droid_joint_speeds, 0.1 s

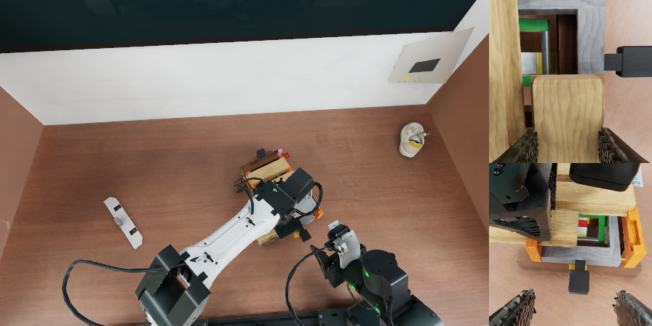R joints 23 18 27 -44 -3 -1, 183 -161 189, 73 36 -58, 44 -90 -1, 50. L joints -50 111 90 -56 4 16, 264 -81 137, 10 -24 -97, -92 -39 0, 38. Camera 57 43 865, 48 -3 -88, -7 -100 -1

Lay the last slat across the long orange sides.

[0.00, 0.00, 0.00, 0.00, 0.00, 0.00, 0.45, -0.02, 0.12, 0.17, -0.06, -0.01, -0.03, 1.00]
